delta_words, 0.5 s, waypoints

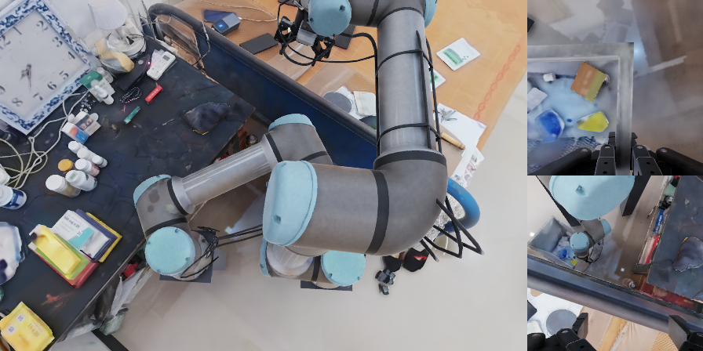R 101 698 563, -13 99 -3, -95 -12 30, 88. L 204 1402 385, 12 99 9, -57 -1 82, 15. Camera 1698, 1 95 30, 100 -1 0

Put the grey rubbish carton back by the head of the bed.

R right 0 tipaway 0 open 1 L down 2 near 1 tipaway 0 close 15
